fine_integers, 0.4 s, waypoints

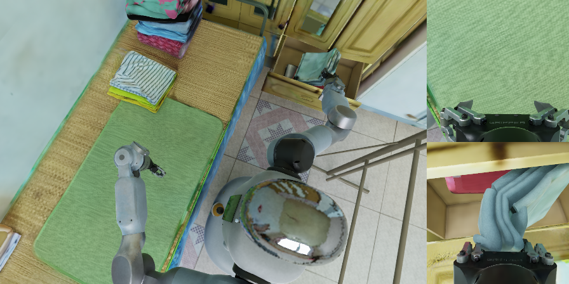R -176 -994 -19, 5 -86 -51, 99 -3 15, 49. L 473 -75 118, -6 -16 -99, 94 -35 0, 103. Camera 144 50 1233, 11 -28 -95, -93 -37 0
-17562,-99411,-1941,16550,14718,-7819,4914,47334,-7476,11835,24936,17335,-2183,10340

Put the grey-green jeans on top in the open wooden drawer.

-20360,-99493,-4475,16744,14609,-7705,8270,47317,-7444,11838,24929,17344,-2154,10340
